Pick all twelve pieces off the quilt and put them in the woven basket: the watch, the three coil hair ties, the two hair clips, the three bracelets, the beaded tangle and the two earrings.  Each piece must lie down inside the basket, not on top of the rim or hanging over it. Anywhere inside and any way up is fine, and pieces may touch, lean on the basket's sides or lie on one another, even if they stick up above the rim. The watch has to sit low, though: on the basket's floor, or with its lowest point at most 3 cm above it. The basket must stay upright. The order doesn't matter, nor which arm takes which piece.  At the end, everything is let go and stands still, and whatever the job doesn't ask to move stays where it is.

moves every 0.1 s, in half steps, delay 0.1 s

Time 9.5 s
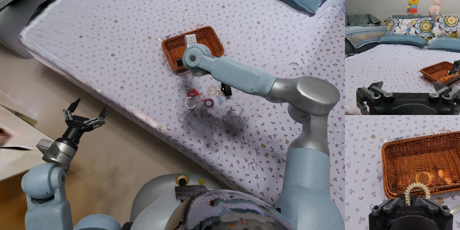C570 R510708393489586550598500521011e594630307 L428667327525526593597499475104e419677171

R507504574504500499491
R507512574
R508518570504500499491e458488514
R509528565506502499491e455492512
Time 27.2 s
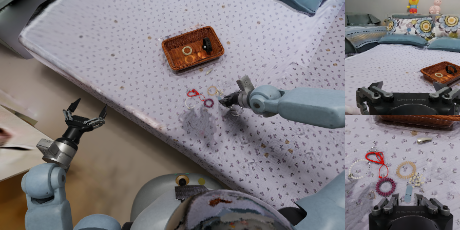C570 R557723350477590538584499554033e628594281 L428667327525526593597499475104e419677171

hold
R501508504500508500500
R501516508500516500500
R497520507500518498500
R497518508500518498500
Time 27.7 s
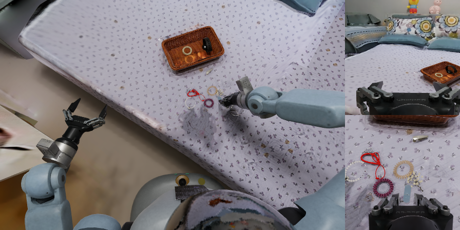C570 R558726351481590540589499545033e627596282 L428667327525526593597499475104e419677171

R495520509500516500500
R497520508500518500500
R499512504500510500468
R496504501500500500468e504512499
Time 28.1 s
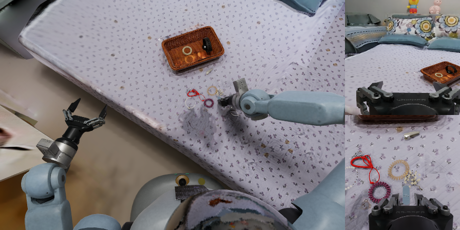C570 R557729352485590542594499535021e625598286 L428667327525526593597499475104e419677171

R498500502500500500480e506508497
R500500502500502500490
R500500502500500500490
R500500500500500500490
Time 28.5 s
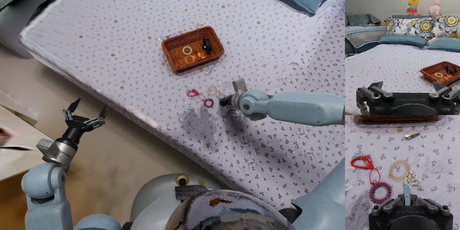C570 R557729352485590542594499535011e625599285 L428667327525526593597499475104e419677171

R500486502
R500470502
R498446502
R498430502
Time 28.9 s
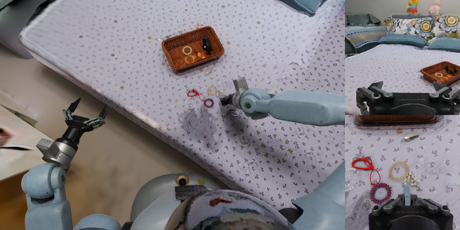C570 R558725352486590541594499535011e626598284 L428667327525526593597499475104e419677171

R497452505
R497482505e511504490
Re507510495
hold
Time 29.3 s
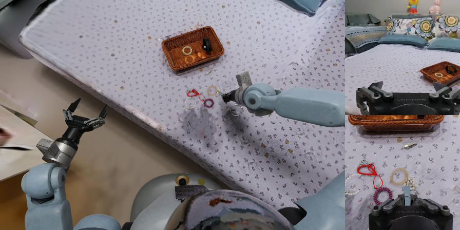C570 R557718353485590542594499535011e628595280 L428667327525526593597499475104e419677171

hold
hold
R488494526502500502490
R477486552
R475480566506500501490
